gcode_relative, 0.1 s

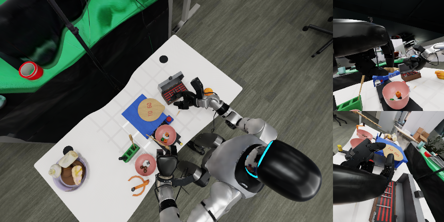R 366 -82 174, 46 85 25, 78 -25 -57, 21, tips -8 72 127, 1 103 125, -44 51 62. L 238 119 192, 37 -47 -80, -13 83 -54, 11, tips -14 -78 124, -12 -99 123, -52 -48 59. Camera 248 129 950, 15 -19 -97, -80 -61 0

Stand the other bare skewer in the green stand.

T1 G91 G1 X-0.1 Y0.3 Z-2.4 A2.3 B4.0 C-0.1 S27.9
T2 G91 G1 X6.5 Y5.0 Z3.8 A-2.1 B1.9 C3.3 S0.0
